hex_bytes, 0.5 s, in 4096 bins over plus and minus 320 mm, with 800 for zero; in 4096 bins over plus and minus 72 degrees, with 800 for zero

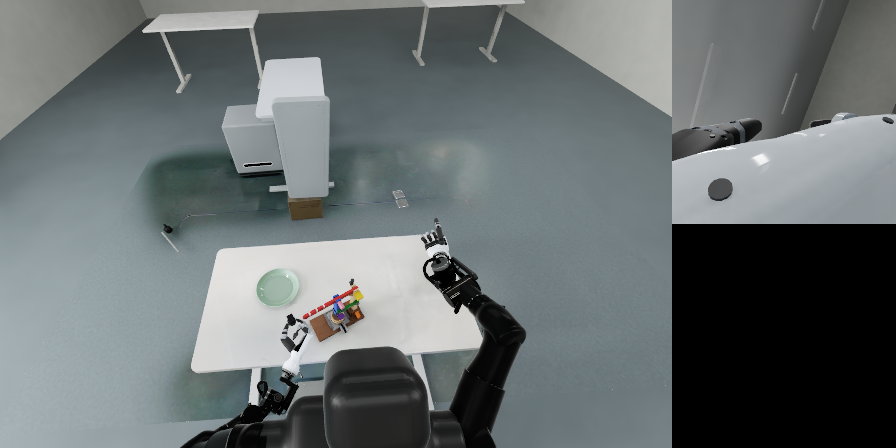R 355 821 705, 15 -45 88, 30 87 39, 35, tips -27 114 187, -32 173 207, -38 125 157, -59 130 148, -79 136 140. L -184 1043 414, -48 0 88, 88 2 48, 30, tips 10 114 197, 12 178 203, 23 127 151, 45 133 146, 66 138 140. Camera 1238, -2 76 65, 100 2 0

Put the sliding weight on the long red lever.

80080080080080080094D8008008008008008008008008008008008008008008007F982C7FE800800800FFF800800800800800800800800800800800800800800800
